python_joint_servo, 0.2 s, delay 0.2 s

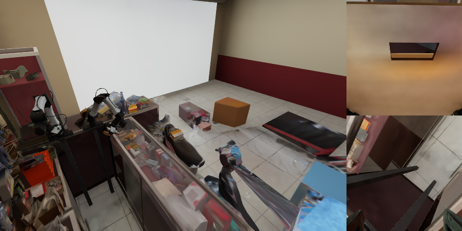R joints -13 93 80 -83 -29 -49, 273 -132 333, 1 49 -87, 56 -72 -40, 75. L joints 38 123 68 -74 21 56, 203 230 167, -23 -65 -73, -8 -73 68, 89. Camera 1678 -72 1142, -68 53 -50, 62 79 0
right.servo_j([-0.233, 1.630, 1.394, -1.453, -0.498, -0.859])
right.gripper.move(0.075)
left.servo_j([0.662, 2.140, 1.190, -1.293, 0.374, 0.971])
left.gripper.move(0.089)

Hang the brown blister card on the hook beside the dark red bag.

right.servo_j([-0.228, 1.868, 1.152, -1.465, -0.894, -1.499])
left.servo_j([0.287, 2.065, 1.027, -1.329, 0.839, 1.554])
left.gripper.move(0.079)
